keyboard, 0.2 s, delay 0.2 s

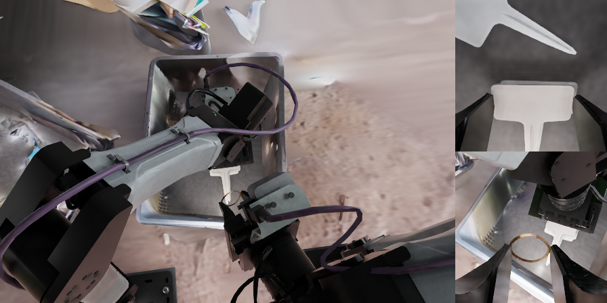R 10 456 106, -48 25 84, 88 6 48, 31. L -11 671 254, -5 91 41, 99 -1 13, 62. Camera 720, 0 93 37, 100 0 0

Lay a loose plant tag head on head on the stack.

R> x7 L> x41
